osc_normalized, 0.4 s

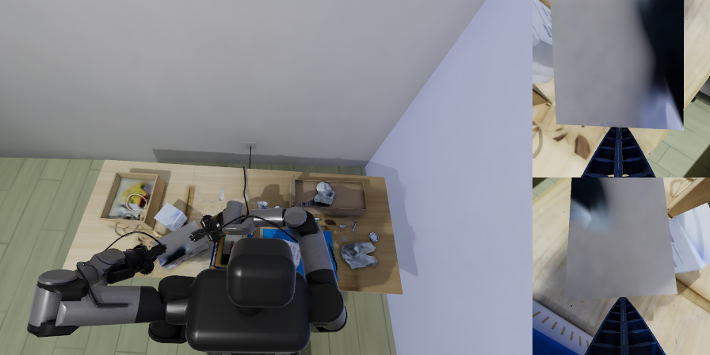R 306 247 93, 0 58 -81, 80 48 35, 0. L 186 444 93, 31 -21 -93, -84 -51 -17, 0. Camera -11 -33 1299, 45 0 -89, 2 -100 2

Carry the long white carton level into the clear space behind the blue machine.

[-0.026, 0.045, 0.002, 0.000, 0.000, 0.000, 1.00, 0.025, -0.044, 0.000, 0.000, 0.000, 0.000, 1.00]
